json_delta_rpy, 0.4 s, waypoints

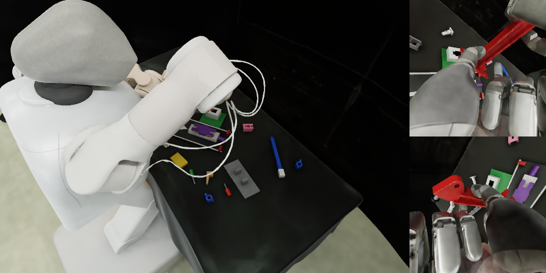R 496 20 245, 76 12 -64, 1 -98 -18, 20, tips -43 -82 197, -41 -110 196, -22 -78 97, -3 -80 91, 16 -85 80. L 442 28 198, 99 1 -16, -1 -99 -13, 32, tips -45 77 196, -43 117 196, -25 78 97, -3 80 93, 15 86 83. Camera -18 -594 950, 36 49 -79, 80 -61 -1

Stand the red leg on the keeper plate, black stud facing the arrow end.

{"right": {"grip": 0.05, "thumb": {"thumb_x": -0.2, "thumb_y": 0.3, "thumb_z": 0.1}, "index": {"index_x": -0.1, "index_y": -0.3, "index_z": 0.1}}, "left": {"position": {"x": -66.3, "y": 8.7, "z": 12.4}, "rotation": {"roll": -2.3, "pitch": -4.2, "yaw": -13.8}, "grip": 0.35, "thumb": {"thumb_x": 0.4, "thumb_y": 0.8, "thumb_z": -0.3}}}
